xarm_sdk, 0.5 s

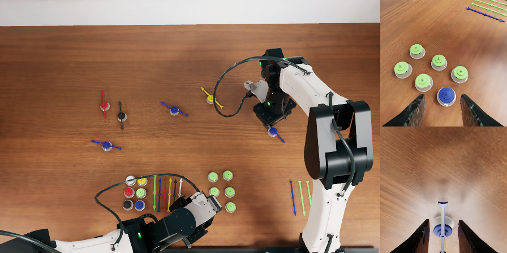R 381 -198 32, -9 -6 -99, 56 -83 0, 28. L 130 -13 60, 44 -67 -59, -84 -55 -1, 35. Camera 9 28 897, 38 1 -92, 0 -100 -1
right.set_servo_cartesian([381.3, -198.2, 32.4, -179.8, 6.3, 34.3])
right.set_gripper_position(254)
left.set_servo_cartesian([130.2, -12.6, 60.5, -179.2, -53.7, -57.6])
left.set_gripper_position(322)

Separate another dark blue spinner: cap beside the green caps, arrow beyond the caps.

right.set_servo_cartesian([381.3, -197.0, 19.8, -179.7, 6.4, 34.3])
right.set_gripper_position(265)
left.set_servo_cartesian([130.2, -12.4, 60.4, -179.2, -53.7, -57.6])
